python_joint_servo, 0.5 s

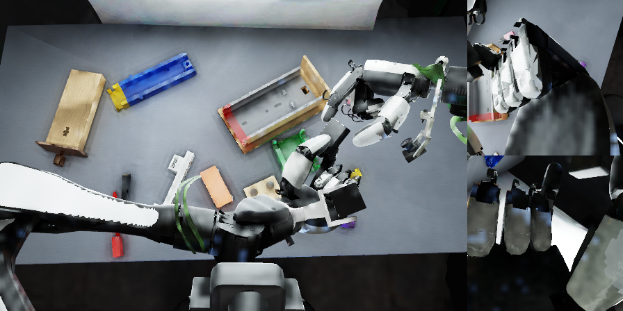R joints -28 -53 90 -85 55 89, 394 -165 255, -50 85 16, -73 -51 46, 55, tips 38 111 70, 39 32 79, 25 72 4, 39 72 -9, 54 69 -26. L joints 14 -90 38 -129 -46 -27, 365 -138 249, 99 -2 -13, -12 -60 -79, 18, tips 31 -91 68, 31 -49 68, 17 -69 6, 32 -69 -7, 46 -70 -20. Camera 155 8 867, 29 2 -96, 0 -100 -2
right.servo_j([-0.493, -0.917, 1.566, -1.475, 0.957, 1.551])
right.gripper.move(0.055)
right.move_thumb(0.038, 0.111, 0.070)
right.move_index(0.039, 0.032, 0.079)
right.move_middle(0.025, 0.072, 0.004)
right.move_ring(0.039, 0.072, -0.009)
right.move_little(0.054, 0.069, -0.026)
left.servo_j([0.252, -1.576, 0.669, -2.260, -0.798, -0.468])
left.gripper.move(0.018)
left.move_thumb(0.031, -0.091, 0.068)
left.move_index(0.031, -0.049, 0.068)
left.move_middle(0.017, -0.069, 0.006)
left.move_ring(0.032, -0.069, -0.007)
left.move_little(0.046, -0.070, -0.020)

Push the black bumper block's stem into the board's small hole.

right.servo_j([-0.468, -0.892, 1.495, -1.490, 0.908, 1.559])
right.gripper.move(0.013)
right.move_thumb(0.038, 0.105, 0.070)
right.move_index(0.040, 0.038, 0.078)
left.gripper.move(0.000)
